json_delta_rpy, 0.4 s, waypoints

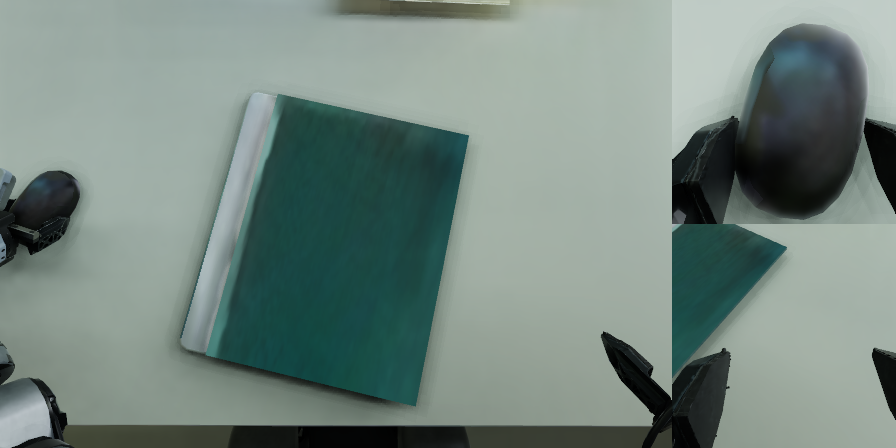R 165 -274 182, 72 36 -60, 39 -92 -9, 80. L 303 386 17, 54 -18 -82, -30 -95 1, 68. Camera 144 10 702, 21 0 -98, 1 -100 0

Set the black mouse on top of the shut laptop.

{"left": {"position": {"x": -6.1, "y": -20.7, "z": 52.6}, "rotation": {"roll": 0.1, "pitch": 0.3, "yaw": -4.9}, "grip": 0.78}}
